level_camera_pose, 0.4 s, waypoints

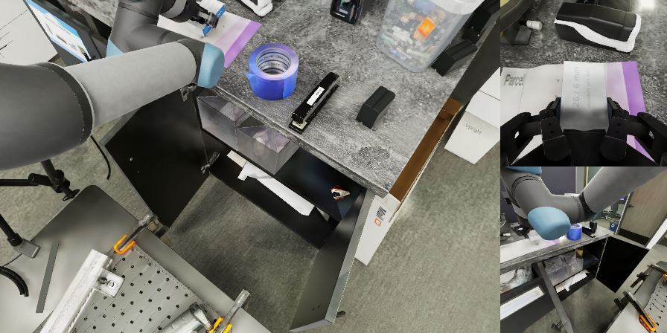R -118 651 722, 30 79 53, 87 0 -49, 53. Camera 713, 0 90 43, 100 0 0
R471663430530579553587500451053

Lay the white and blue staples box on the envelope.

R471664431530579553587500451013
